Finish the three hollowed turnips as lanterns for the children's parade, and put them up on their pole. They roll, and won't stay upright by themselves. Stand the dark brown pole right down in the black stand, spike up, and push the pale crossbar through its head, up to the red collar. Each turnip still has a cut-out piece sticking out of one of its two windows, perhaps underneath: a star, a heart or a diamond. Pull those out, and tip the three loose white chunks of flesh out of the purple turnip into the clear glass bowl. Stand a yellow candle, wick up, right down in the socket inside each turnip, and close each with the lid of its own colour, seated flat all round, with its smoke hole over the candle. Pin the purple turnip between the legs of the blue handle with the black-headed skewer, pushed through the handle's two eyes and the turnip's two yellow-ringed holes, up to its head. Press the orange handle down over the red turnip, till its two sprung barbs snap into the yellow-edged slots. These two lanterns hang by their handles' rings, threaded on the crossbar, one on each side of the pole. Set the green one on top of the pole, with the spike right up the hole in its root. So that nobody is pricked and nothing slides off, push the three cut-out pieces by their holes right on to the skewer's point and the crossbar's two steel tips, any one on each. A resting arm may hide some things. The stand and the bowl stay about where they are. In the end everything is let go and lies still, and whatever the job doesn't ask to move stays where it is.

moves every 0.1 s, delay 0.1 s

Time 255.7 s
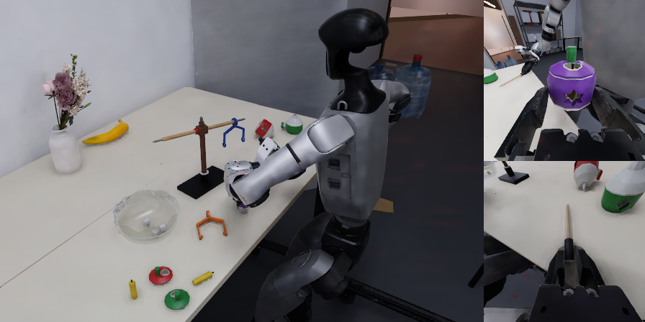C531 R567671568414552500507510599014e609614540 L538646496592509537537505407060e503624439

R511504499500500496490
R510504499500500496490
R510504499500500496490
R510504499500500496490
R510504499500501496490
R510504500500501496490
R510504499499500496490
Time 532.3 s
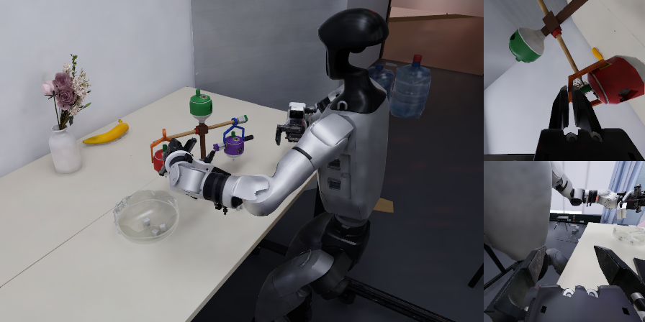C531 R536638507485501401401499515076e580616550 L455622486470499595447583484005e507616420

L480499498499487500495
L479500498499486499495
L486498498499490500495
L488498499500492500495
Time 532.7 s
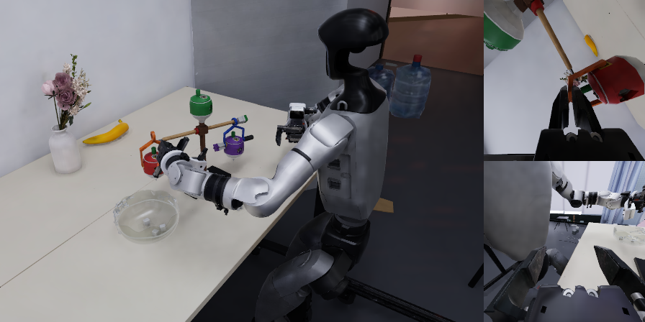C531 R536639507485501401401500515076e580616550 L448624486455500589451584475005e507618422

L489498499500493501495
L489498499499492500495
L489497498499492501495
L491496499499493501495
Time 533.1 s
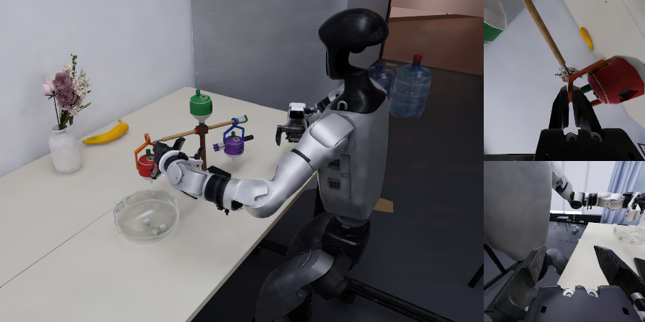C531 R536638507485501401401499515076e580616550 L445625486447502585455584470005e507620423

L491497500500494501495
L492496499499495501495
Re497495502 L495495499499497501495
Re497495502 L497497498
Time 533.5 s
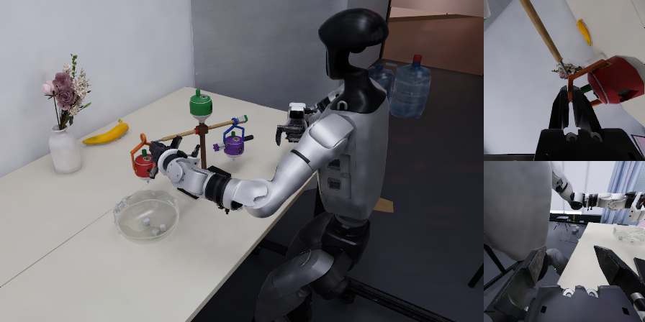C531 R536638507485501401401499515076e580615550 L442625486442502581458584467005e507621424

L499496499
L499495500
L500495500
L500495500
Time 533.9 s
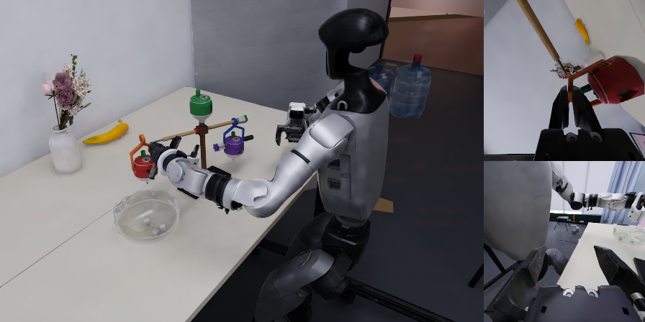C531 R536638507485501401401499515076e579614550 L442625486441503581458584466005e507621424

L500495500
L500495500
L500496499
L500495499
L500495499
L500495500
L500496500
L500495499
L500496500
L500496500
L500495499
L500495499
L500495499
L500495499
L500495499
L500497500
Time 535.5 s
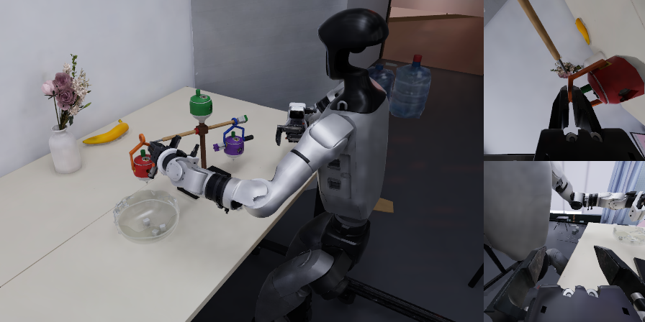C531 R536638507485501401401499515076e579614550 L442625486441503581458584466005e507620424

hold
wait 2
L494507503
L488514506500501501495
L489514504
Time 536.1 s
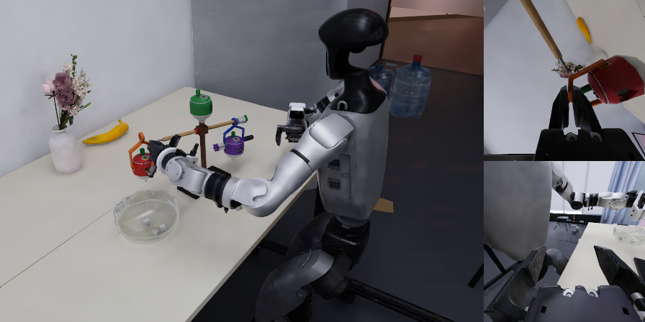C531 R536638507485501401401499515076e579614550 L440624486441501581456584467005e507621425

L496518504
L502518507
L502512507
L504508506
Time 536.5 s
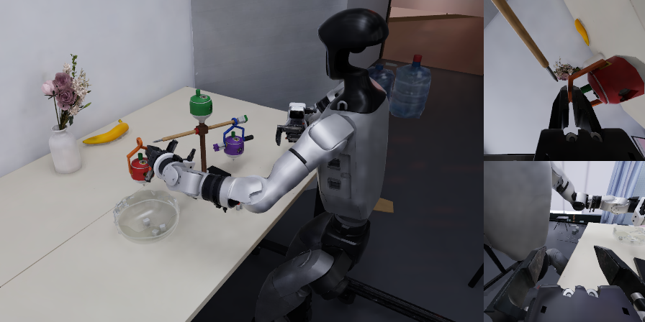C531 R536638507485501401401499515076e579614550 L439629488442502581457584467005e505622428

L507505507
L509505509
L507503507
L506502505
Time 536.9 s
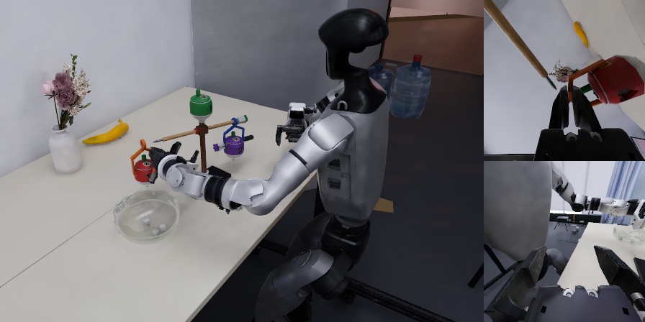C531 R536638507485501401401499515076e579614550 L441631490442502581456584467005e506623429

L507502505
L508502507
L508501507
L505501505
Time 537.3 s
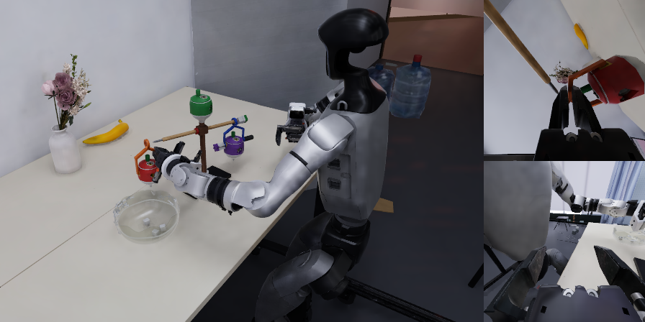C531 R536638507485501401401499515076e579614550 L443632492442502581456584467005e507624428

L503500503
L501501502
L501501502
L501501501
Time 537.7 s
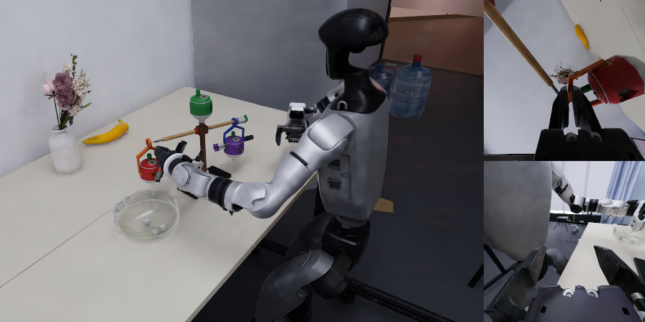C531 R536638507485501401401499515076e579614550 L444632492442502581456583467005e508625428

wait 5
L507501506
L514502510499500501495
L518501513
L517499513
L516499513
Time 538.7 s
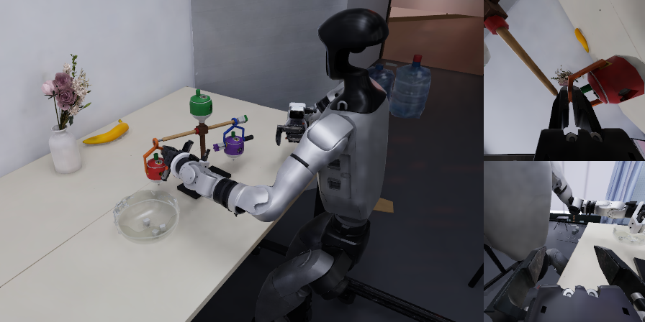C531 R536638507485501401401499515076e579614550 L448633495442502581456583466005e510627427

L515500511
L512501509
L510501507
L509501507
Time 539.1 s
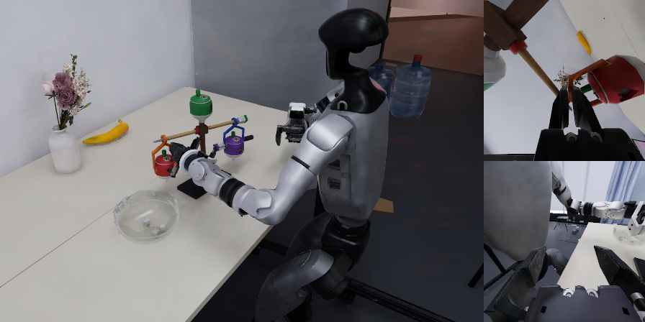C531 R536638507485501401401499515076e579614550 L452633499441502581456583466005e512629428

L509501506
L508501507
L507502505
L505503504
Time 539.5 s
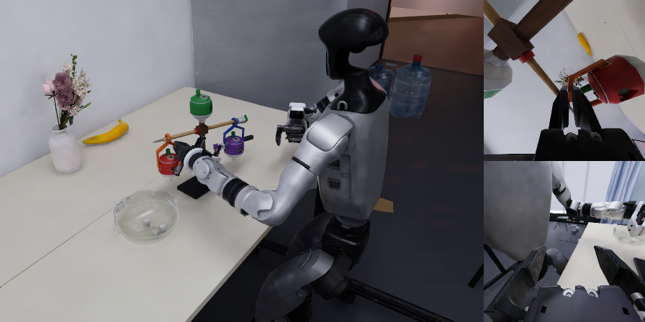C531 R536638507485501401401499515076e579614550 L455633500441502581456583466005e512630428

L503505502
L502505502
L502504501
L501504500
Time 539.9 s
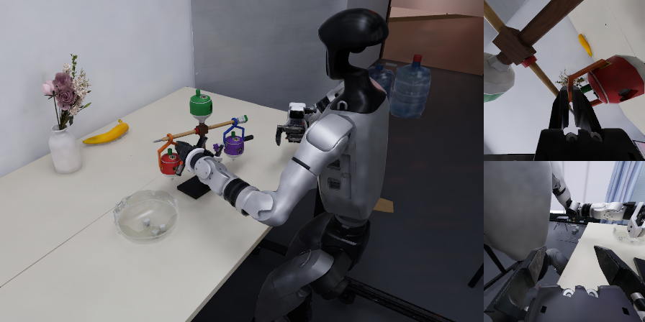C531 R536638507485501401401499515076e579614550 L456633501442501581455583466005e513631428

L501503501
L501502501
L501503501
L501503501
L501503501
L501502501
L501502501
L501503501
L501502501
L501502501
L501502501
L501502501
L501502501
L501502501
L501502501
L501502501
L501502500
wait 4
L500501500500500500514
L500501500500500500510
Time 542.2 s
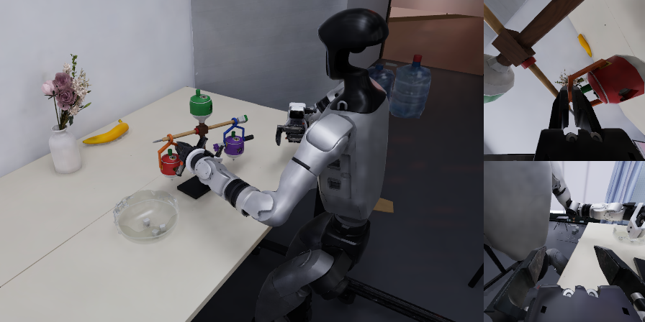C531 R536638507485501401401499515076e579614550 L456633501442501581455583466007e513631428

L500501500500500500507
hold
hold
hold
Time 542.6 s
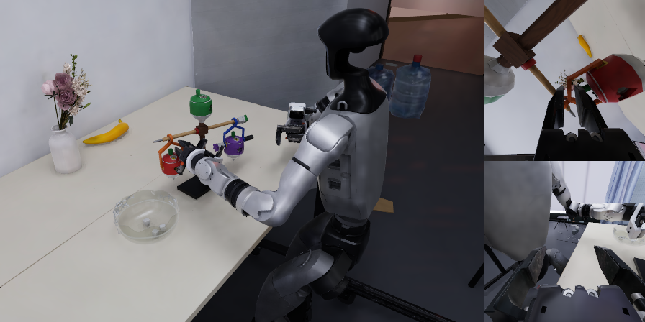C531 R536638507485501401401499515076e579614550 L456634501442502581455583466015e513631428

L507501488
L516501477501500499500
L519499478504500494500
L517495486508500489500
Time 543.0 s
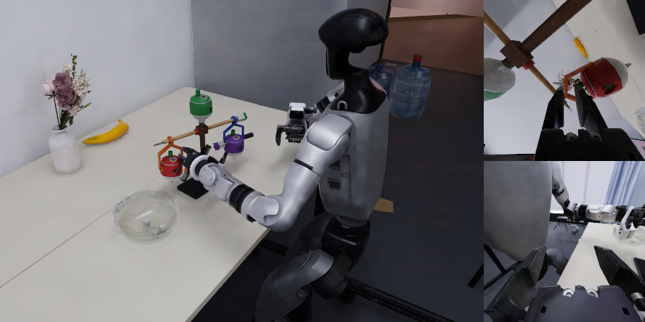C531 R536638507485501401401499515076e579614550 L460637496442505581457583465015e516631424

L514498493510500484500
L514503494510500482500
L514505495511500480505
L515506495511500480505
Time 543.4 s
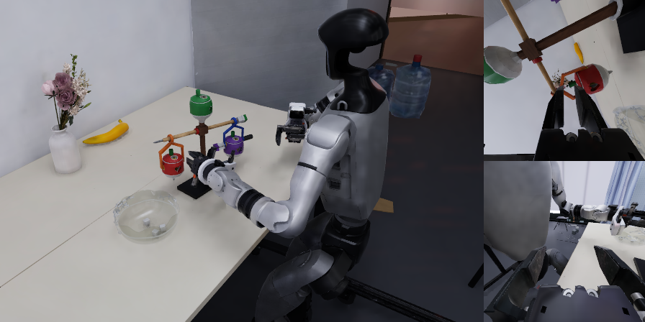C531 R536638507485501401401499515076e579614550 L465638493443507582474593474016e521632420

L514506495511500479505
L514506495511500480500
L515507496511499479500
L515507496511499479500
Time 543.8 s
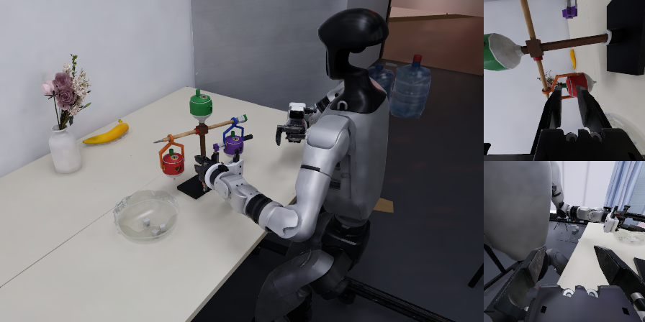C531 R536638507485501401401499515076e579614550 L470641491444510582498599486021e526633418

L515507495511499480505
L515507494511498480505
L515507495511498480505
L515507496511498480500
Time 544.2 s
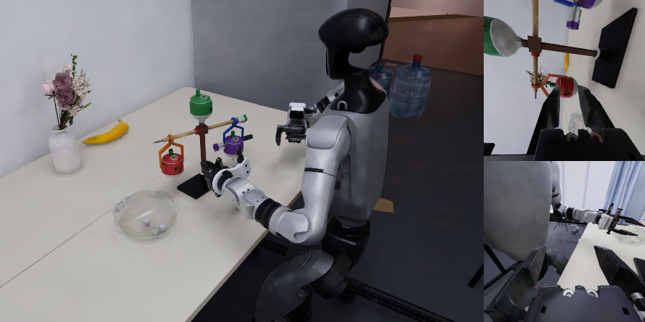C531 R536638507485501401401499515076e579614550 L475644489445514582522598499026e531635416

L515508495511497479500
L516508495511497479500
L516508495511497479500
L516508495511497480500
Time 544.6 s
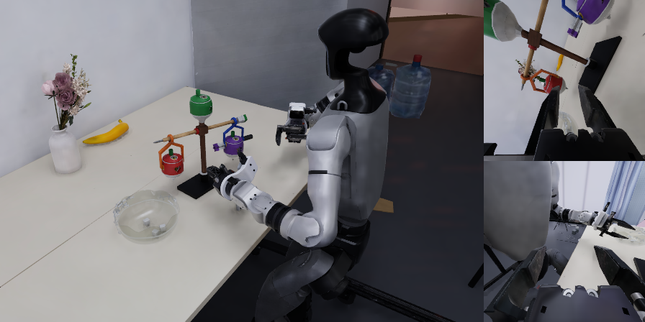C531 R536638507485501401401499515076e579614550 L480647487445516582544589512028e537636416

L516509495511496480506
L516509496511496480506
L516509496511496480505
L517509496512496480500
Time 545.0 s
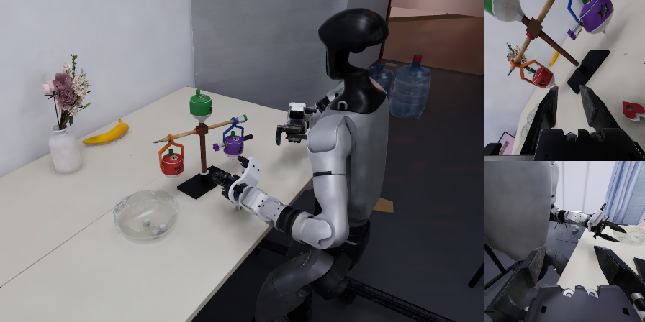C531 R536638507485501401401499515076e579614550 L484650485445518581562574526033e543636415

L517509496512495480500
L518509496512495480500
L518509496512495480500
L519509497512495479500
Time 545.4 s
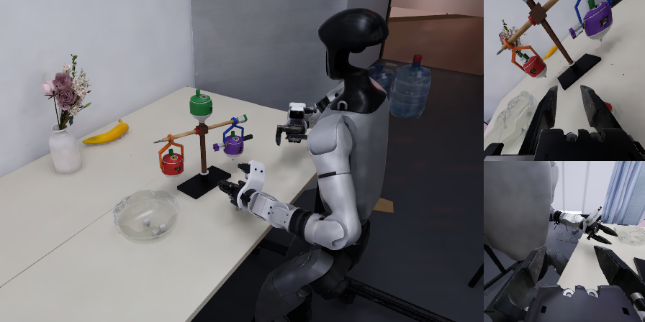C531 R536638507485501401401499515076e579614550 L489653483443520580574554540035e549636416

L519509497512495479500
L519509497512495480500
L518509498511495482500
L517508499510496484500
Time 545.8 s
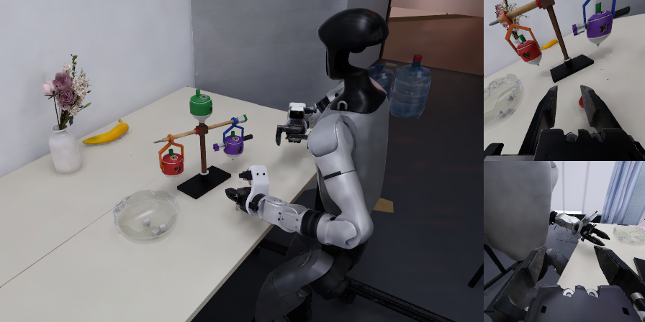C531 R536638507485501401401499515076e579614550 L493656481441522578580531552035e555636416

L515506499509496486500
L512503500506498491500
L511503501505498492500
L511503501506498492500
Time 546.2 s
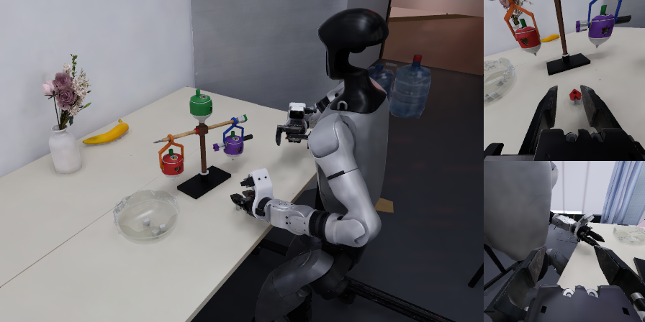C531 R536638507485501401401499515076e579614550 L496658480440523577580516558035e559635417

L513504500507497490500
L513505500507497490500
L511505500505498491500
L508503501503500494500
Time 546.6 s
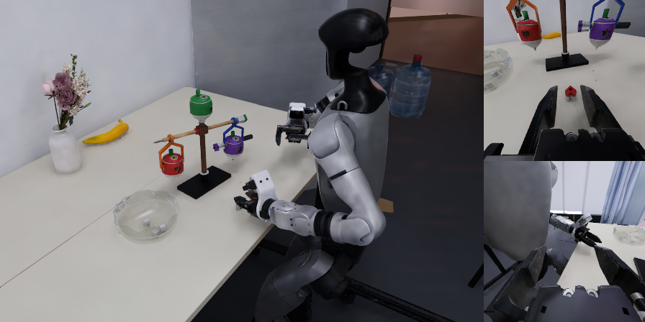C531 R536638507485501401401499515076e579614550 L498659479439523576578505562035e561634417

L507502502501501496500
L507502502501501497500
L507501502
L507501502
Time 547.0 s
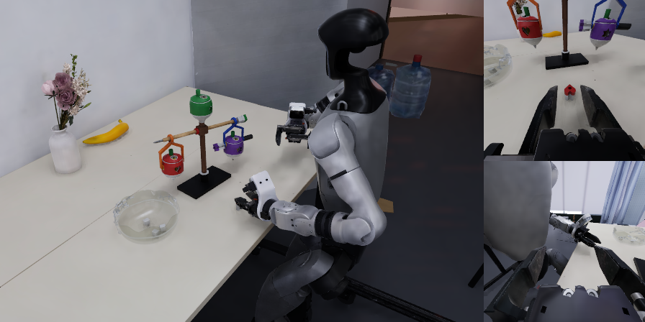C531 R536638507485501401401499515076e579614550 L498659479439524575578503562035e562634417

L507501502
L507502502
L507502502
L507502502
L507502502
L507502502
L505501501
L504500501
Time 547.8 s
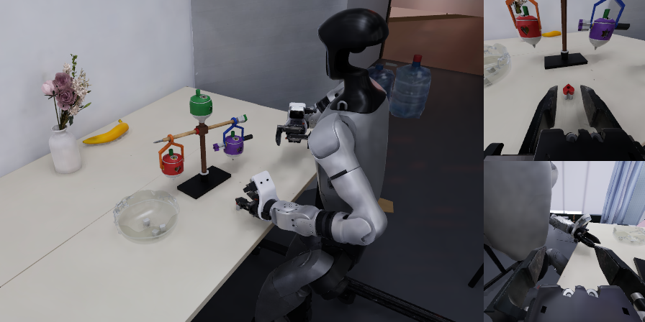C531 R536638507485501401401499515076e579614550 L499659479439524576578502562035e562634417

L504501501
L504501501
L504501501
L504501501
L504501501
L503500501
L502500501
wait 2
L499506500499502499500
L498512500499504498500
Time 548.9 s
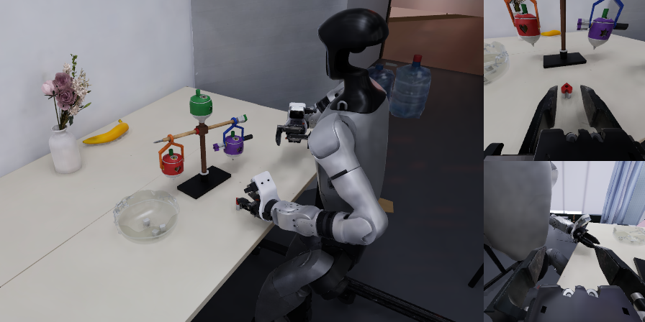C531 R536638507485501401401499515076e579614550 L500660480440524576579501562035e562634417

L497516500498504497500
L497515498498503498500
L496510501
L495507503
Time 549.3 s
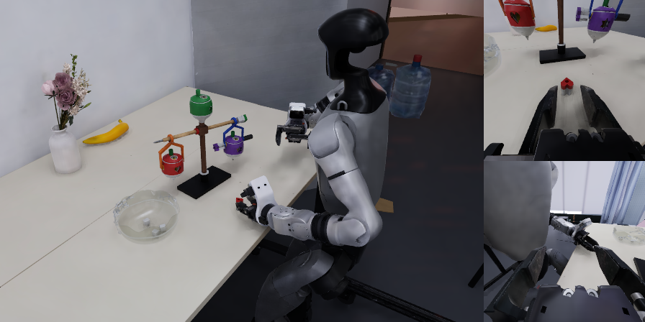C531 R536638507485501401401499515076e579614550 L499664480444527578581500558035e559635417

L495505505
L496505505
L496506505
L497505503
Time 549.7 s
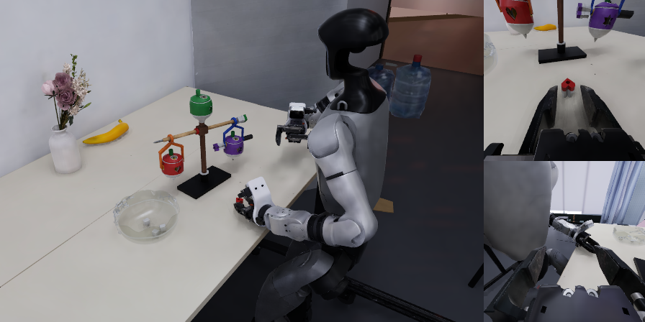C531 R536638507485501401401499515076e579614550 L497666482444527579582499558035e558637419

L498504501
L499502500
hold
hold
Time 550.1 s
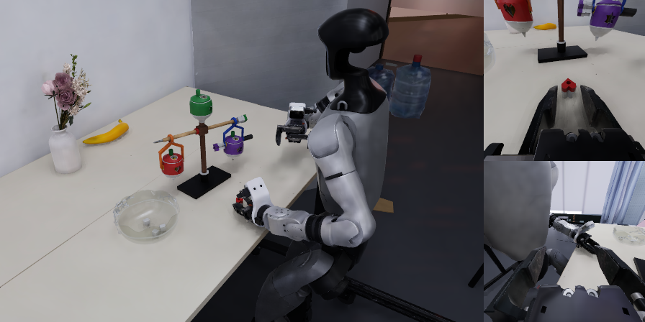C531 R536638507485501401401499515076e579614550 L497666482445527579582499558035e557637419

L499501500500501500474
L499500500500501500474
L499501500499500500486
L500501499499500500488
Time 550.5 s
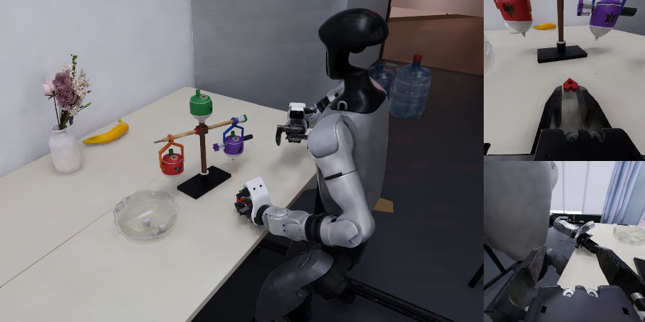C531 R536638507485501401401499515076e579614550 L497666483445527579582499557021e557637419

L500501499499500500488
L500501500500500500488
hold
hold
hold
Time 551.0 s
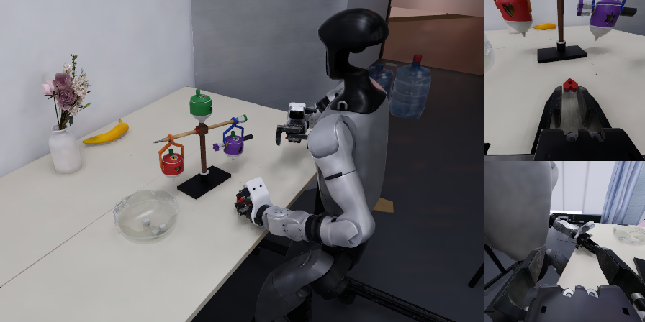C531 R536638507485501401401499515076e579614550 L497666483445527579582499557021e557637419

hold
L499486499498501500490
L497471498498501501490
L497471499
L488477496495502506490
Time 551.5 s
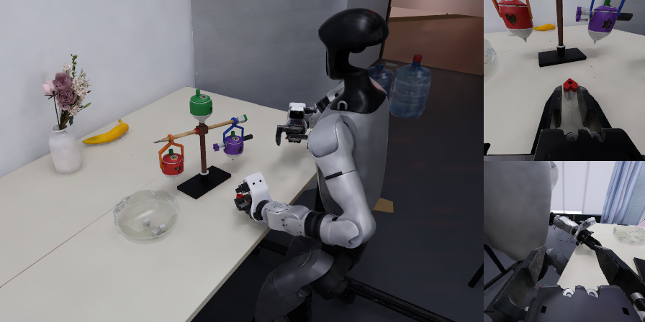C531 R536638507485501401401499515076e579614550 L497662482446528579583501556021e556636417

L479483491489504510490
R489501497503507504500 L471480488485506514490
R478502494505513509500 L469479488484506515490
R473502492506517512500 L468479489484506515490
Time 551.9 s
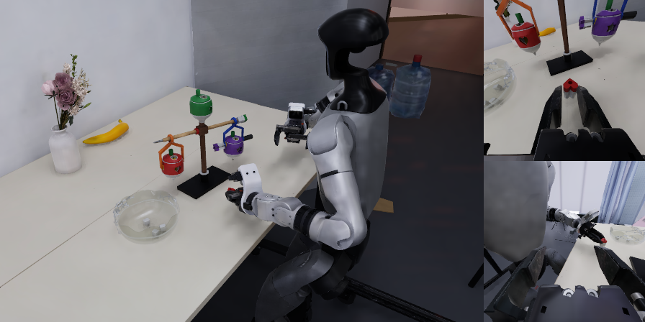C531 R533639507479503402402497521076e579615550 L490656480447533578585518550021e549634413

R471502492506517513500 L468478490484505515490
R471501491506517514500 L467478491484505516490
R471501491507517514500 L466477492484505516490
R471501491507517514500 L465477493483505516490
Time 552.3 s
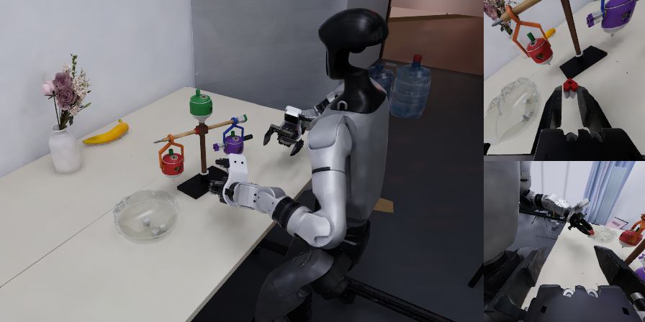C531 R523640504458505410411482541076e579616550 L480649477448538576583541536021e537630410

R471501490507517514500 L464478492483504516490
R471501490506517513500 L464478493483504517490
R471501491507518513500 L463477494483504517490
R470501491507518513500 L463477497483504517490
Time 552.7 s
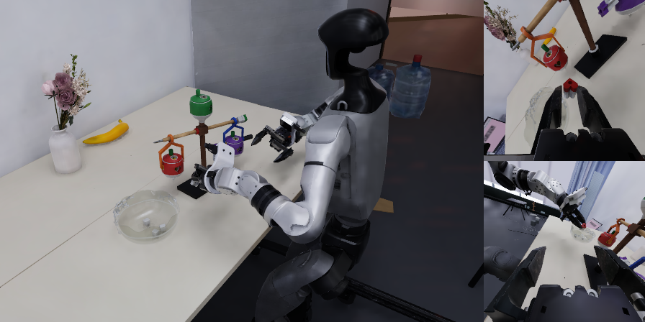C531 R512641501438504422426465557076e577619548 L469642477446544572576562519021e526624410

R471501491507518513500 L464478498483504517490
R471501492507518513500 L464479499484504517490
R471500493507518513500 L464479500484504517490
R470500493508518514500 L465480502483503517490
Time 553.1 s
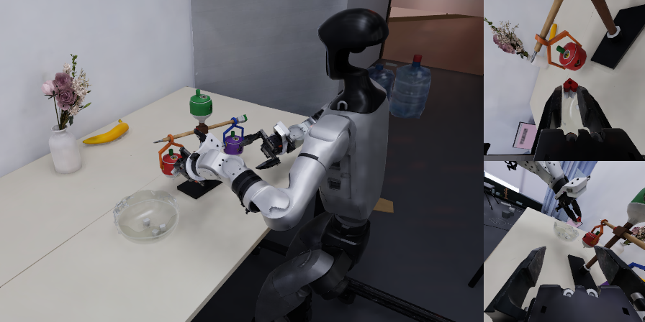C531 R502642498422499438446451569076e574624545 L458636478443547567563577499021e516618412

R470500493508518514500 L465480503483503517490
R470501494508518513500 L465482503483503517490
R471502496508519512500 L465483503483503517490
R481501498506513508500 L475487500488501512490
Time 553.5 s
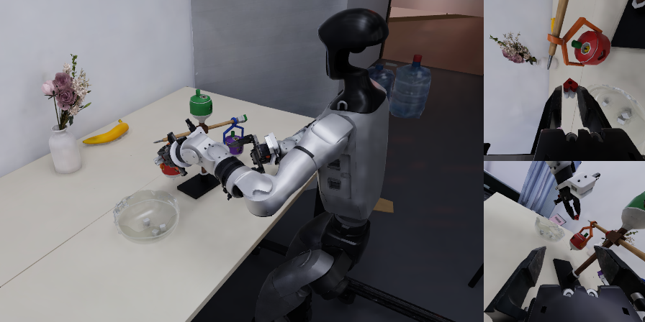C531 R491643495411490456470440574076e569631539 L448631481439549562547585479021e508613418

R484501498505511508500 L477489501490501511490
R484500497505511508500 L478488503491501511490
R483500494504510508500 L477484504491501512490
R489499497504507506500 L482486500494500509490
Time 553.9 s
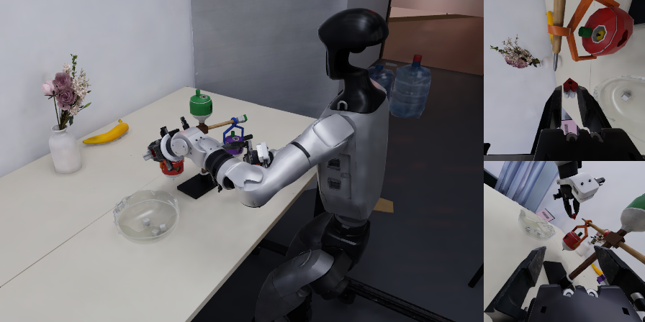C531 R484644494406484469487434574076e565634532 L441630483435551557536586465021e504611423

R490498498503506506500 L487487501496500507490
R491496496503505506500 L490486502498500506490
R490497494503505505500 L491485504499499507490
R491497496503505505500 L492485503499499506490
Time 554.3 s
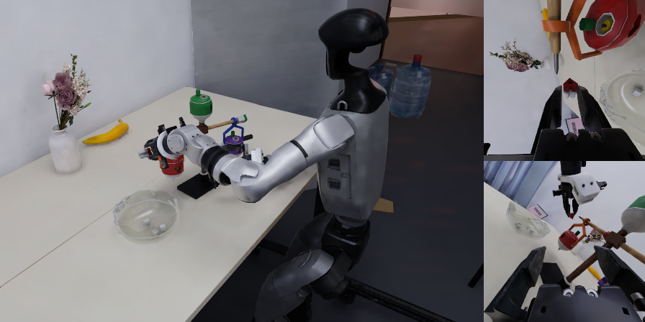C531 R481645494405480476496431572076e562636528 L439630485434551555531585457021e502611426

R492496495502504505500 L491484503499499506490
R492496495502504505500 L491482503499499506490
R493496494502504505500 L491484502500499506490
R495496495502502504500 L492484500501499505490
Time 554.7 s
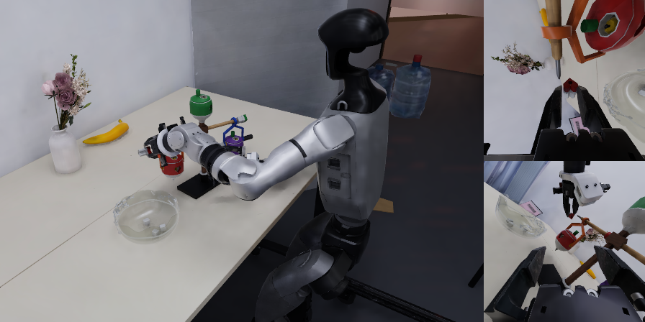C531 R478645493404477482504429571076e559637525 L438630487433552554527584453021e501611427

R498496496 L493484499502498504490
R500495495 L493483499503498504490
R500495494 L493483499503498504490
R500495494 L494483499503499504490
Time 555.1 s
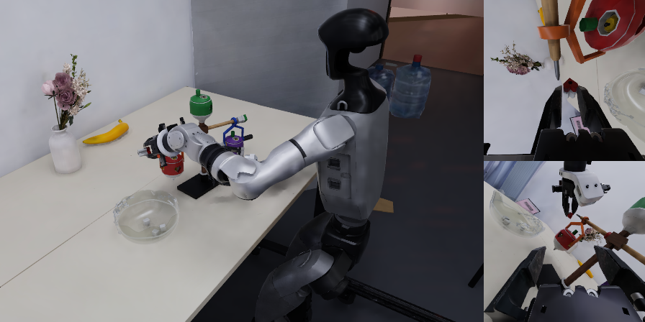C531 R477645494404476484507428569076e558637523 L438630487433552553527584452021e501611428

R500495494 L494483499503499504490
R500494493 L494483500503499504490
R500494493 L494483499503498504490
R500494493 L494483499503498504490
